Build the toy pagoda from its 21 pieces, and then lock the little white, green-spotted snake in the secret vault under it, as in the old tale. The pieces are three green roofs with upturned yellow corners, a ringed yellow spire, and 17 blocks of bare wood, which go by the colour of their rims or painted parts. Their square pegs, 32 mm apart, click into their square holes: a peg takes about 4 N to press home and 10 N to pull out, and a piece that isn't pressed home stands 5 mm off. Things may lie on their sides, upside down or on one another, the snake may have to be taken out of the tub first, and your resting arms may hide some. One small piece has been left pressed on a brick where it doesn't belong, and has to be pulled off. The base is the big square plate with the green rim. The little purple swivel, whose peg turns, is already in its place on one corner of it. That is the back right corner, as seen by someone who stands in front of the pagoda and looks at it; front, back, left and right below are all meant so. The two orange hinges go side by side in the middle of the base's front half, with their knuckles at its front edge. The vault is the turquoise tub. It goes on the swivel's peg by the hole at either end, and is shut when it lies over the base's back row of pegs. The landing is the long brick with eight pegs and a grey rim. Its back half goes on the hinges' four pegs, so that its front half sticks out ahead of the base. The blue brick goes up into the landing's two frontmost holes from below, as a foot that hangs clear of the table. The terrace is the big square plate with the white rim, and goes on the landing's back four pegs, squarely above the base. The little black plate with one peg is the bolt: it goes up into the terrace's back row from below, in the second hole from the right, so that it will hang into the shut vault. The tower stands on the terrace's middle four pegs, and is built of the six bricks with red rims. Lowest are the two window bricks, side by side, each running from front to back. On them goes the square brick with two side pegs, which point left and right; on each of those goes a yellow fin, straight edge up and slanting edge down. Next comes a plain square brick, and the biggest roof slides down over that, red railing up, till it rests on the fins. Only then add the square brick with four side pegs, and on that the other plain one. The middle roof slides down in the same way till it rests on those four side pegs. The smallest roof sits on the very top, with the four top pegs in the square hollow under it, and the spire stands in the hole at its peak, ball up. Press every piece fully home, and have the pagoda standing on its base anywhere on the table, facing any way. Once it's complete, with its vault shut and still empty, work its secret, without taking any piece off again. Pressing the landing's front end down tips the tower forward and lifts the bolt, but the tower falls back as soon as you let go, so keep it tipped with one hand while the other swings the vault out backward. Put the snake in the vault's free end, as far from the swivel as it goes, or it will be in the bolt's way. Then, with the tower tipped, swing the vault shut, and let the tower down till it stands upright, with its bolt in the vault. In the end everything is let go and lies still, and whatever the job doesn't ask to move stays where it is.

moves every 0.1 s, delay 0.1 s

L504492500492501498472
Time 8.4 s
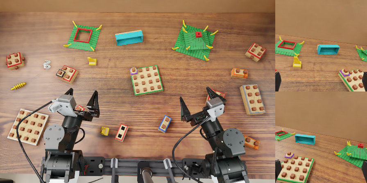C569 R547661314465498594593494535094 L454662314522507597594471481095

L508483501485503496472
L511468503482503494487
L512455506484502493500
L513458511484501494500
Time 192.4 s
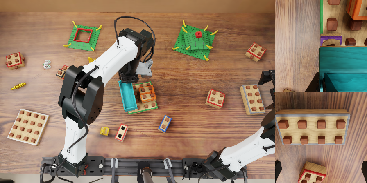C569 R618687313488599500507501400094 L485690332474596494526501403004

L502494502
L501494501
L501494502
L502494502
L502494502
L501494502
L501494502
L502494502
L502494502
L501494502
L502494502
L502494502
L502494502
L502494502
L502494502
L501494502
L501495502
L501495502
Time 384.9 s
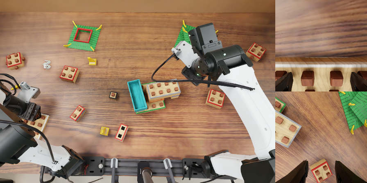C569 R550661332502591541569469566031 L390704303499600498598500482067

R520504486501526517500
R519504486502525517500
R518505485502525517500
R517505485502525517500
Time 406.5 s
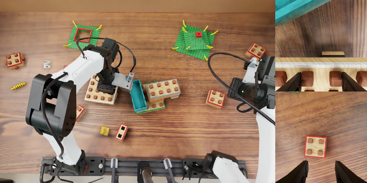C569 R588668314513587547596501471031 L471699327507600495487496401045

R505501499 L503500497500504496515
L504500496500504497513
L505500496500503497500
L505500495500503497500
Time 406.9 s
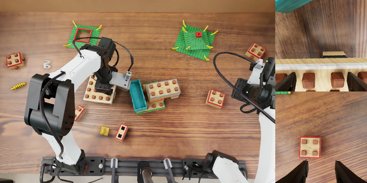C569 R591668314515587546594501467031 L470699328508600495487496401059

L505500495500503497500
L504493497500503497500
L504487499501503496500
L502473501502502496500
L501461502502502496500
L501463505503494496500
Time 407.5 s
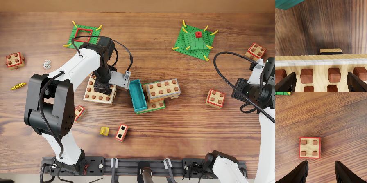C569 R591668314515587547594501467031 L469697327507599492487493401059

L501470506504486497500
L500477504503480497500
L500481502502476498500
L499481502501474498508
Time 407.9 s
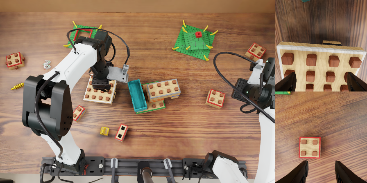C569 R591668314515587546594501467031 L468692329507599492500492400059

L499480502501473499508
L498480503502472499500
L498481503502472499500
L497481503502472499500
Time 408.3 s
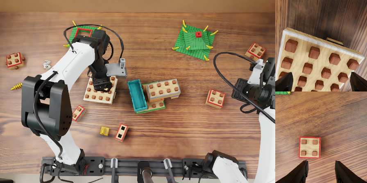C569 R591668314515587546594501467031 L467691329507599491527490404066

L496481503502472500500
L496480503502472500500
L496480503503471500500
L496480504503471500500
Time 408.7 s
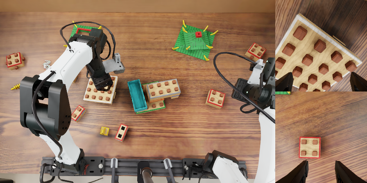C569 R591668314515587546594501467031 L466690330507599490553488416066

L496480503503472500500
L496481503502472501500
L496481502502472501500
L495481503503472501500
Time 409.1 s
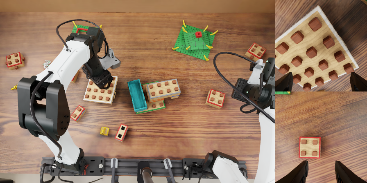C569 R591668314515587546594501467031 L464689331507599490575488435066

L495481503503472501500
L495481502503471501500
L495480503503471501500
L495480502503471501500
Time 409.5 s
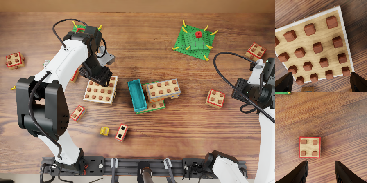C569 R591668314515587546594501467031 L463688332507599490590489459066

L494480503503472501500
L495480502503472501500
L495481502503472501500
L495481502503472501500
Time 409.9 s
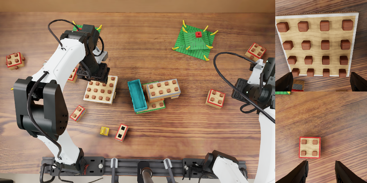C569 R591668314515587546594501467031 L461687333507599490599491486066

L494481502503472501500
L494480502504472501500
L494481502504472502500
L494480501504471502500
